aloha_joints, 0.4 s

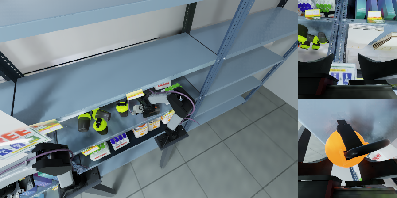R joints 22 81 39 -36 14 -57, 240 -286 41, 27 -15 -95, 94 -19 30, 75. L joints 92 70 70 -93 27 -88, 104 475 227, 46 -5 -89, -1 100 -6, 87. Camera -270 1 933, 55 -27 -79, -45 -89 0
[1.601, 1.227, 1.216, -1.629, 0.477, -1.544, 1.00, 0.391, 1.422, 0.689, -0.633, 0.248, -0.991, 0.86]

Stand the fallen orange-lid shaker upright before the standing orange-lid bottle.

[1.601, 1.227, 1.216, -1.629, 0.477, -1.544, 1.00, 0.252, 1.213, 0.666, -0.539, -0.113, -0.946, 0.39]
